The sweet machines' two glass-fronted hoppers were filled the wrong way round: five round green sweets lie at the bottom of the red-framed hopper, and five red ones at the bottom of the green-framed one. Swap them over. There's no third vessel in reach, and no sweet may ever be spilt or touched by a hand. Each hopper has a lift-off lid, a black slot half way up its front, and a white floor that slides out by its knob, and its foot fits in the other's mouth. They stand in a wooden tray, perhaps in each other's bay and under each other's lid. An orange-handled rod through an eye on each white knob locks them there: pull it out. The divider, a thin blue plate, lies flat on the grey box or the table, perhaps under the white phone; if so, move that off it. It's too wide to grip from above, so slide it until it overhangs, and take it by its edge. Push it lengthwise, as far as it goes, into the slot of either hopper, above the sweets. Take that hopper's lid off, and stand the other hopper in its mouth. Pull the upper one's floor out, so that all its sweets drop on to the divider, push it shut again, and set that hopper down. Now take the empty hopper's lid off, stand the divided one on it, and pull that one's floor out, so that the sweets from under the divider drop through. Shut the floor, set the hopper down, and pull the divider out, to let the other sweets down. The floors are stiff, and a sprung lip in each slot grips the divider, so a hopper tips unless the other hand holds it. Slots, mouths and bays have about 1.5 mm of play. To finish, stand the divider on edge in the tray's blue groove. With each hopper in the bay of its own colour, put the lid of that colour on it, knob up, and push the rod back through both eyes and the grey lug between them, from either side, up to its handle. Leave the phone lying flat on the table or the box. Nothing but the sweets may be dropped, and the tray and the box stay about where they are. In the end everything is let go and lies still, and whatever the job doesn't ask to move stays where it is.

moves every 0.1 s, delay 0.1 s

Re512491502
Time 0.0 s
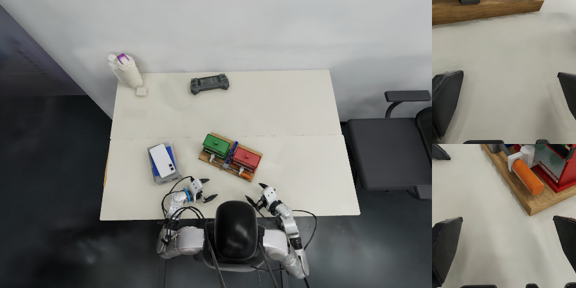C570 R539764291440549563576511564080e574737218 L496772296584541536548476416080e450745235

Re522481506
Re528474510
R498499500500501503500e526473513
R498499500500501503500e523473516
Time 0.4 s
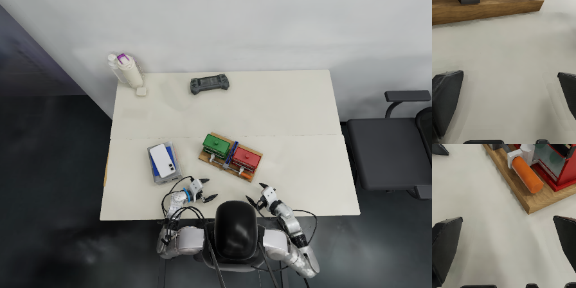C570 R540764291440551562575508565080e581731220 L496772296584541536548476416080e450745235

R499499500499502503500e521473519
R499498501500502503500
R499498501500502502500
R500499502
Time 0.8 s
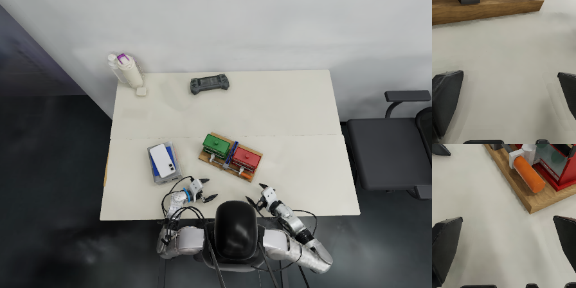C570 R539764291440550563575509565080e588723225 L496772296584541536548476416080e450745235

R501499502
R501499501
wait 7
R500499506502498494490 L496492506499496501500
R499499510505495488490 L492483512498492502500
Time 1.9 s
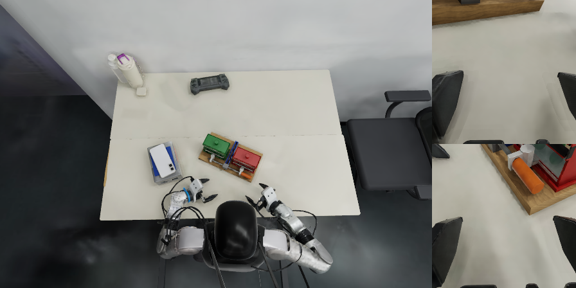C570 R540764291441550563576509564078e588723226 L496772296583541537549476416080e450745235

R497500509505494485484 L487473518497488502500
R497502506505494484489 L484469521497486503500
R498502504504495487494 L486473517497488503500
R499502505504495487489 L483474516496487503500
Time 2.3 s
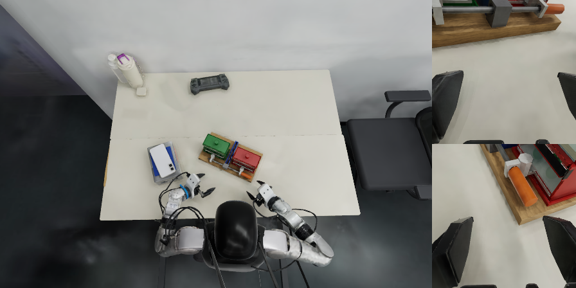C570 R539763295445555563572493569061e590722231 L491764303576545547561475425080e448744237

R499502506505495485490 L480473517495484504500
R499501504504496488495 L484479513496487503500
R498502503504495487489 L481482511496486504500
R498502505505494485490 L475481513495484505500
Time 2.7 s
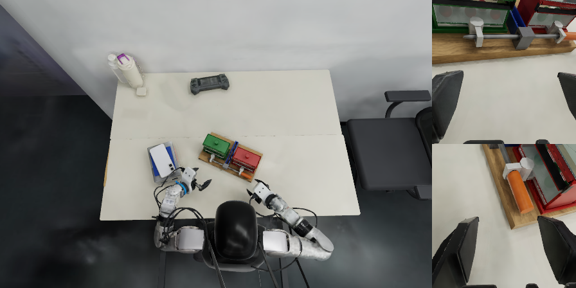C570 R538763297449560562566480572049e590722236 L486756309565550557574475437080e448743243

R497500507507493481488 L471478514495481505500
R499502506507494481493 L469482511494480505500
R499502506507494480494 L468487508493479505500
R499502506507494481500 L468490507493480505500
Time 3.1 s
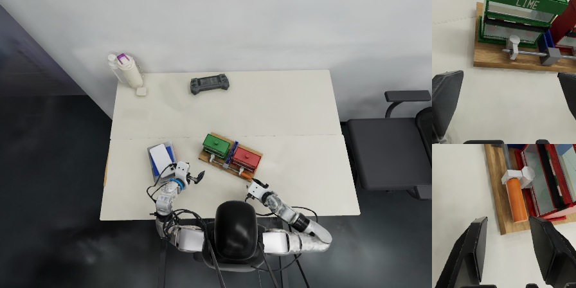C570 R536762300456564563554462575035e590723243 L476748315547556568588479457080e449743251

R499502506506494481500 L470492505493481503500
R500503507506494481500 L471491506494481502500
R501502505504496486500e495498520 L470493506494481502500e480480495
R503502502502499492500e499496510 L470494507495481502500e479477492
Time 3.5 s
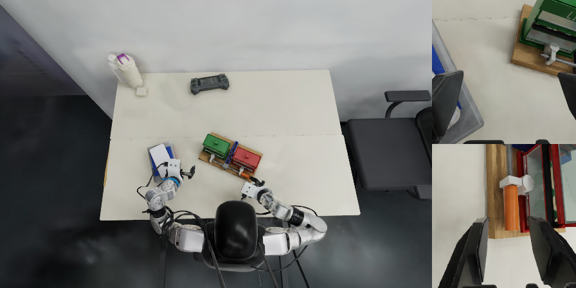C570 R535762302465568565538447576033e588724251 L464745318525564573597484481080e445739254

R503502500 L471499508495480503500
L471500508496479503500
R501499502 L469503507495479503500
R501499503 L468503508496479504500e495490503
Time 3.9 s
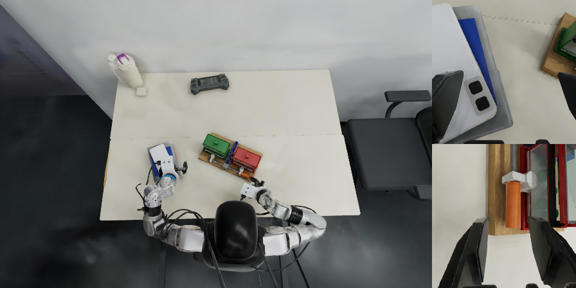C570 R535763302467569564535446577033e588723253 L454745320504569572599489506080e440733253

R501498503 L478501506497486503500e496492502
R501498503 L480502506498487503500
R501498503 L480503506498487503500
R501498503e502493503 L479503506498487503500
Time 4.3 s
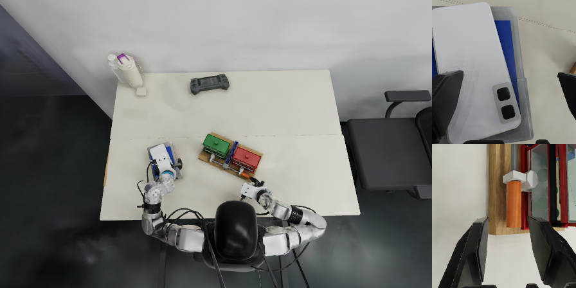C570 R535763302467570564535446577033e588723253 L447747322489572569597493524080e439731254

R501498503e502492504 L485502504499491502500
R500499502 L488501504499492502500
R500500502 L488500504499492502500
R501499504 L488501504499492502500
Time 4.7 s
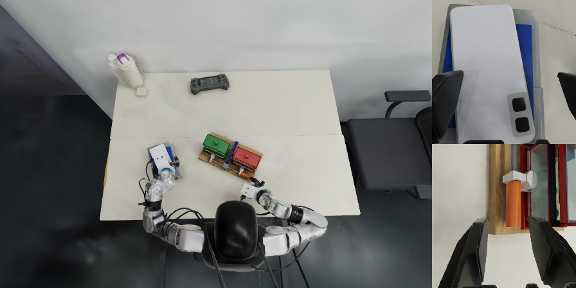C570 R535763301467570564535446577033e588722254 L443749324480573565594496534080e440732256

R501498504 L488501504499493502500e506504508
R501498503 L489501504500493502500e506505508
R501499503 L488500504499493503500
R501499503 L488499503500494503500
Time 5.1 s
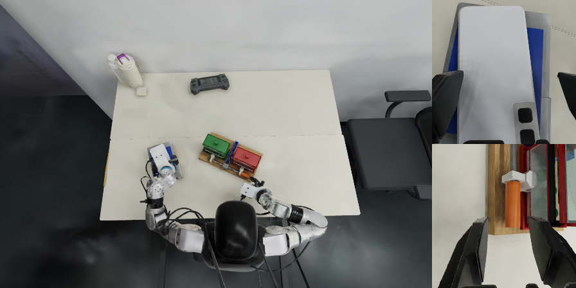C570 R536763302467569564535446576033e588722254 L440750325474574562591498541080e442733258

R501499503 L492498503500496502500
R501498503 L495498501
R501498502 L497497501
R501499502 L497496502
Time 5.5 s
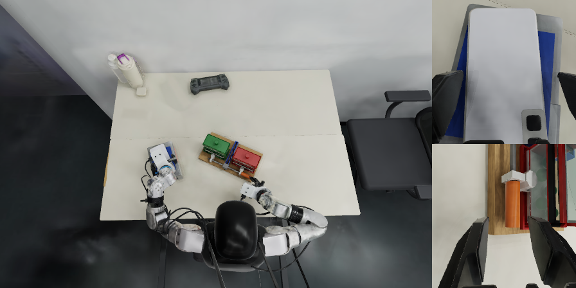C570 R536763302467569564535446576033e588721254 L439751325470574560590500544080e442733259

R500498502 L497496502
R500498502 L498496502
R500499502e501496502 L497496501
R500498502 L497496502
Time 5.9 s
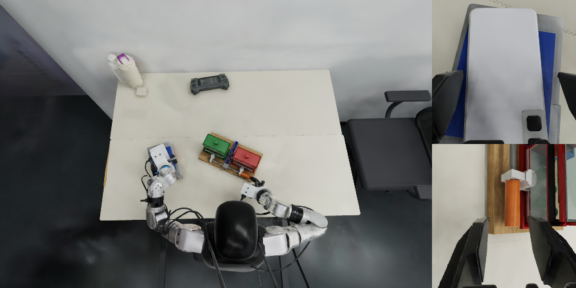C570 R536763302468569565535445576033e588721254 L439751325470574560590500544080e442733259

L498496502
L497496502
R500499502 L497496502
R500499503 L497496502
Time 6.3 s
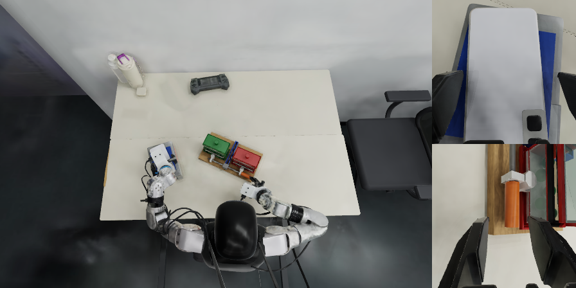C570 R536762302467569564535445576033e589720255 L438751325470574560590500544080e442733259

R501500502 L497496501
L497496501
L498496501
L498496501
L498496501
L498496502
L498496502
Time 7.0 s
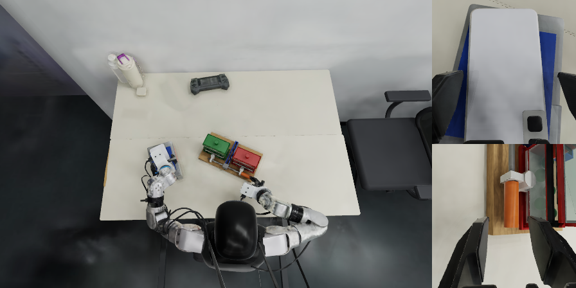C570 R536762302468569565535445576033e588720255 L438751325470574560590500544080e442733259

L498497501
L498498500
L498498500
L498498500
L498498500
L498498500
L498499500
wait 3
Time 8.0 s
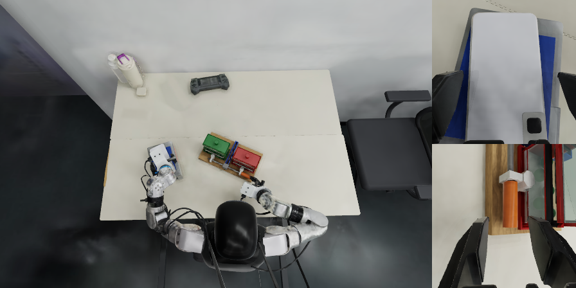C570 R536762302468569565535445576033e588721255 L438750325469573561589500545080e442733259

R497507509501501500500 L497502500501499500500
R494514518501502500500 L495504500501497500500
R492517521 L496506501501497500500
R494517518 L499508501
R497510511 L500510500
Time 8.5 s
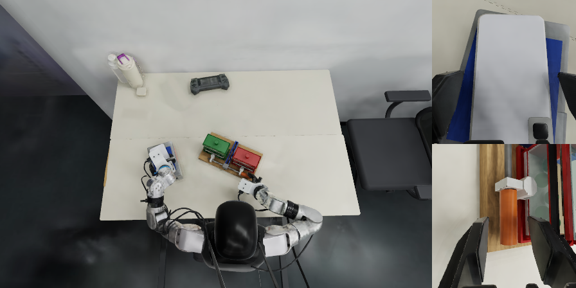C570 R534767308469568566536444575033e586724258 L436751326467572561588501547080e442734259

R499504505 L501510500
R501501502501501500467 L502509500e507509500
R501501501501501500467 L502510500e507509500
R500500501501500500482 L501506500
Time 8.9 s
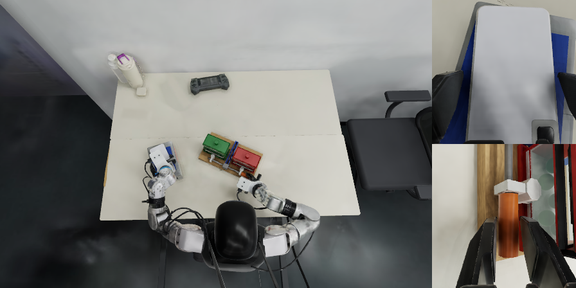C570 R533769309469568566536444574017e584726259 L437754325467573560588500548080e443735258

R499500500500500500484
R499500500500500500484 L501502500500501500460
R500500500500500500484 L501502500500501499460
L501502500500500499460
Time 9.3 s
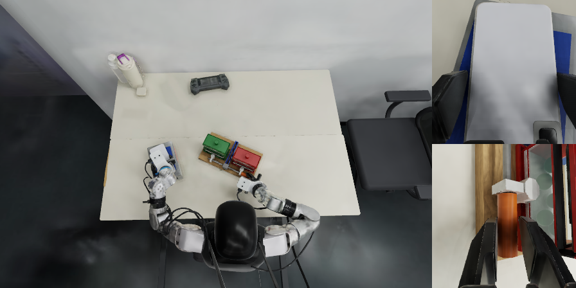C570 R533769310469568567536443574016e584726259 L436755326467572561588500548073e444736258

L502502499500500500460
L501502499500500500460
R508500496 L502502500
R517499492 L502502500
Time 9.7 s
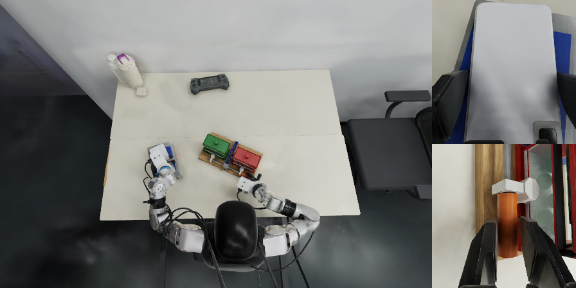C570 R534769309469568567536443574016e585725258 L436755326467572561588500548073e444736258

R527498487 L502502500
R531498485 L502502500
R533498484 L502502500
R531497484 L502502500
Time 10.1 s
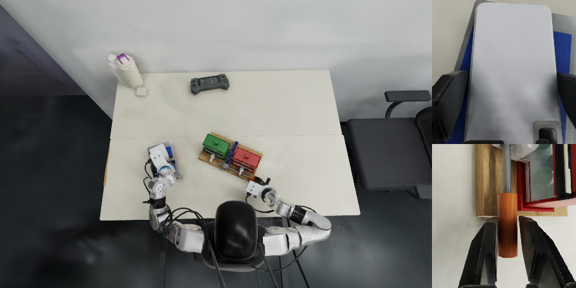C570 R545769304471568567536443574016e590717251 L436755326467572561588500548073e444736258

R518496491500499503490 L502502500
R517496491500499503490 L502502500
R523497489500499503490 L502502500
R517496491501499503490 L502502500
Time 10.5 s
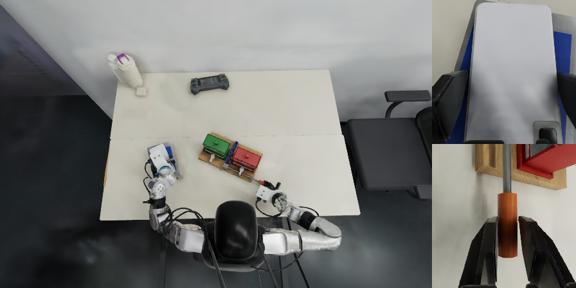C570 R555769299471569566536444574016e593707244 L436755326466572561588500548073e444736258

R519497492501499503490 L502502500
R525497489 L502502500e505504503
R520497491 L502502499e505504503
R521497491 L501501499
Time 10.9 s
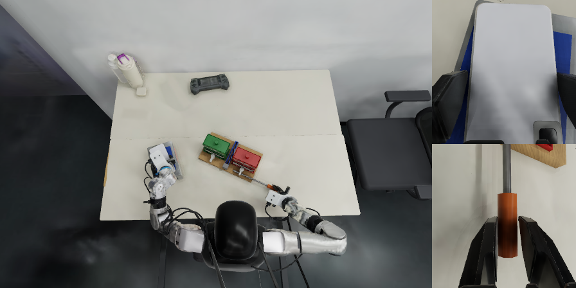C570 R564769295470569566536444575016e593699242 L436755326466572561587500548073e445737258

R526498488 L501501499
R522498490 L501502499
R516499487497500502490 L501502499
R515500481493499503490
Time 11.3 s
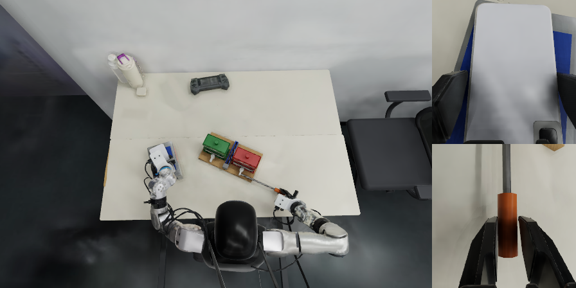C570 R571768291469568566536444575016e592696242 L436755326466572561588500548073e445737258

R509502479487498504490 L501501500
R501503482483497506490 L502501500
R498503490480497506490 L501502499
R498502496480497506490 L501501499
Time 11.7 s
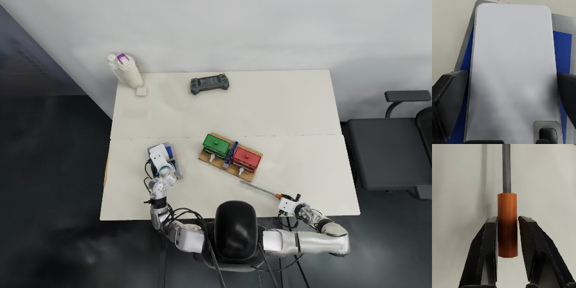C570 R572769284461576552534459585016e591693242 L436755326466572561588500548073e445738258

R499501503480498505490
R500502504480498505490
R500502503480498505490
R499503500479498505490
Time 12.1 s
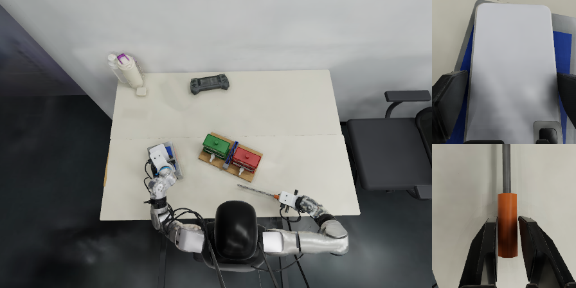C570 R569770283451582529529484594016e592696243 L436755326466572561588500548073e445738258

R500508499485500503490
R502513499490501502490
R503516499495501500490
R504517501
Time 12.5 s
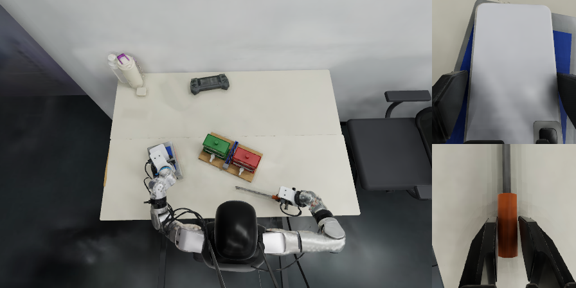C570 R568773283446583514527501596016e593703244 L436755325466572561588500548073e445738258

R505511501
R504505501
R504503501500502499516
R504503501500503499516
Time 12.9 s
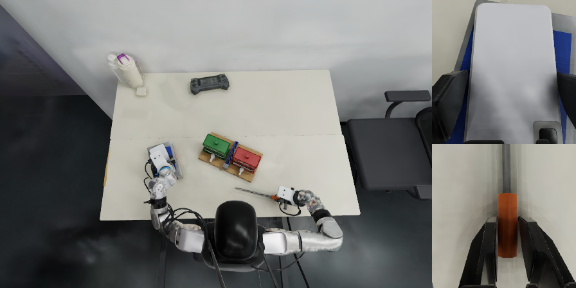C570 R568776283446583513526502597017e593706244 L436755325466572561588500548073e445738258

R504503501500503499513
R504502500499503499500
R504502500499503499500
R504503500499503499500
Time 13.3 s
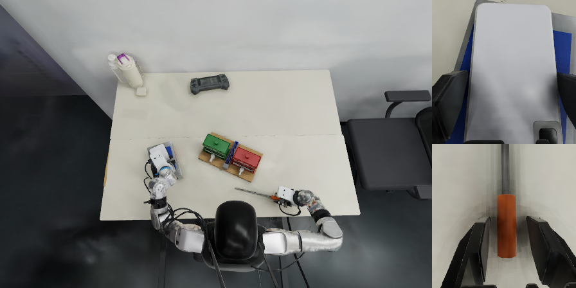C570 R568776283446583513525501597031e593706244 L436755325466572561588500548073e445738258

R505503500499503499500
R504503500499503499500
R504502500499503499500
R511491498499503499500
R518480496499503499500
R509469506501507502500
R495464519504511505500
R491475517503509505500
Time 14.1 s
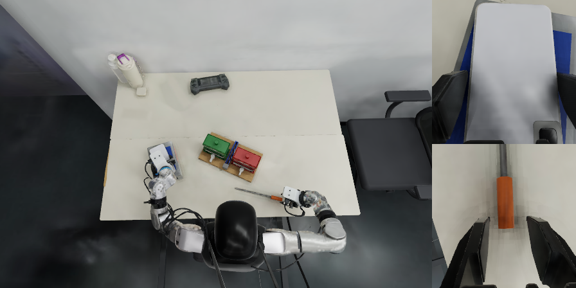C570 R572769283448584515529501596031e593700243 L436755325466572561588500548073e445738258

R486480518503511505500
R481480523504514505500
R479478525504515505500
R478478525504516505500
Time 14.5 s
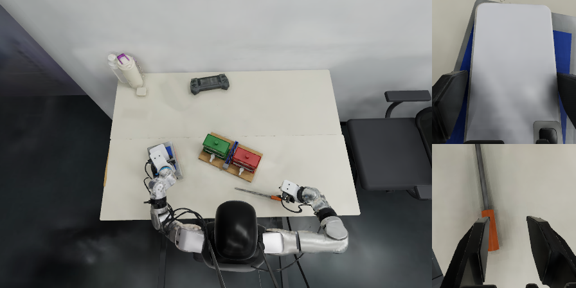C570 R567762289447581525541499591031e592694244 L436755325466572561588500548073e446738258

R477477525504518505500 Le504503503
R480480521503515505500 Le504503503
R479480520503516505500
R477478522504518506500
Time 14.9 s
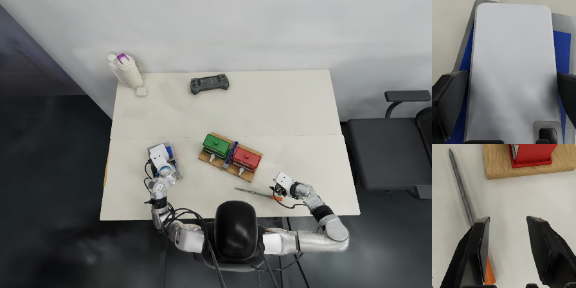C570 R559755297448577538556497583031e591692244 L436755325467572561588500548073e446738259

R481482517503514505500
R481482517503515505500
R478480520504518506500
R482485515503514505500
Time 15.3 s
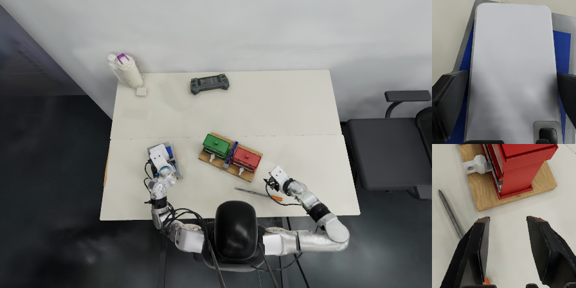C570 R552748305453572551570496571031e591693245 L436755325467572561588500548073e446738259

R483487514502514505500
R482486517503516505500
R484488513502513504500
R488493511501513503500
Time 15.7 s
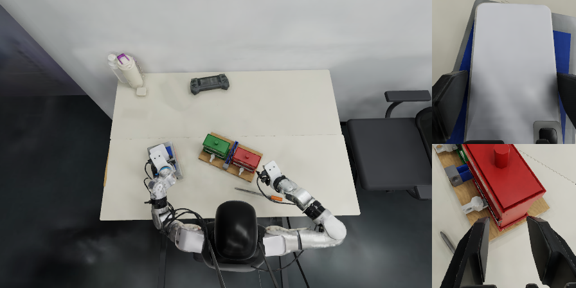C570 R545743311457566562581497558031e592700249 L436755325467572561588500548073e446738259

R489494512502513503500
R486493512503512504500
R493497507501509502500e496518512
R494498507501508502500e495517511
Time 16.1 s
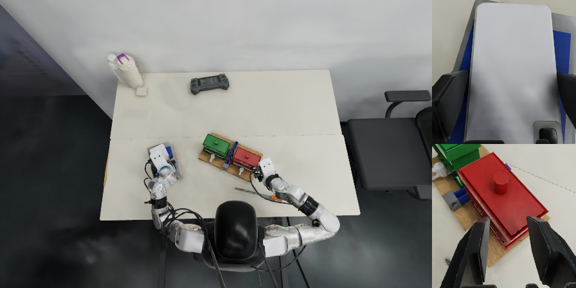C570 R540741315464562570588498547031e591707254 L436755325467572561588500548073e446738259

R494497508501507502500
R494496509502507502500
R496498507501507502500
R496498507501506502500
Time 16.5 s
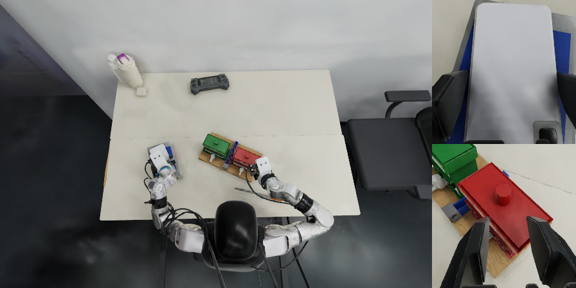C570 R537741317469560574592499540031e589712258 L436755325467572561588500548073e446738259

R495497507501506502500
R495497507501506502500
R496498505501504502500
R499498503
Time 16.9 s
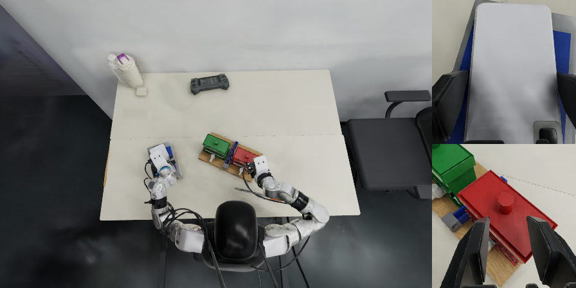C570 R535741319472559576594500534031e588715261 L436755325467572561588500548073e446738259

R500498502
R500498502
R501498502
R500497502
R501497502
R501497502
R500497502
R500497502
R500497502
R500497502
R500497502
R500497502
R500497502
R500497502
R500497502
